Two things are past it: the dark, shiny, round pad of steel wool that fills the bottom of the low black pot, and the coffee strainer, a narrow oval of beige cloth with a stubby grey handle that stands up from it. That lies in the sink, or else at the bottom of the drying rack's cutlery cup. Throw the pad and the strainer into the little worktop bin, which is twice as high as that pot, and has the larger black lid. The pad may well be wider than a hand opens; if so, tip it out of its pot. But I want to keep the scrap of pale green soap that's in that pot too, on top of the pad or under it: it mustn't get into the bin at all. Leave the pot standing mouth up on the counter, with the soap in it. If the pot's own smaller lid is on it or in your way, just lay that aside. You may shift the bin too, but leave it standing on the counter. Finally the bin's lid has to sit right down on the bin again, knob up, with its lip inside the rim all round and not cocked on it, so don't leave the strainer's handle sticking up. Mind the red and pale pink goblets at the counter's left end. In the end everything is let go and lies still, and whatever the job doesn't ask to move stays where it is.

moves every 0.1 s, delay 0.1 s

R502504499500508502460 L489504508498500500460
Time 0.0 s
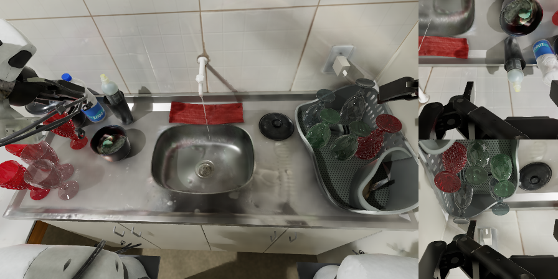C557 R592598333502587549400500505088e566555184 L408595341502586551400501502088e415555189

R505507498499516503460 L478508515496501500460
R506509497499518503460 L471510522496501501460
R505508498499518503460 L474508521496501501468
R505508498499517504466 L476508518496501501477
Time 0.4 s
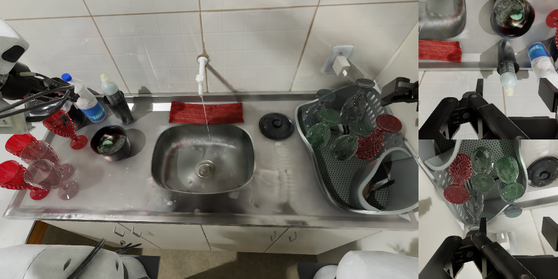C557 R594601332508588546404495527061e561554185 L399598346502589546400500503062e414548197

R505509498499518503475 L475508518496501500486
R505508498499518504484 L474508520496501500495
R505508497498518503494 L475508520496501501500
R505508497498517504500 L474508520496501501500
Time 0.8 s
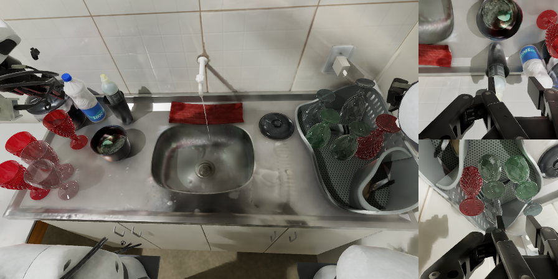C557 R596604331515590542415491551031e553553188 L388602353502591541400500504043e411540209

R505508498499518504500 L475509519496501501500
R504508498499518504500 L474509519496501500500
R504508497498517503500 L475508520496501500500
R505508498498517504500 L475508520496502500500
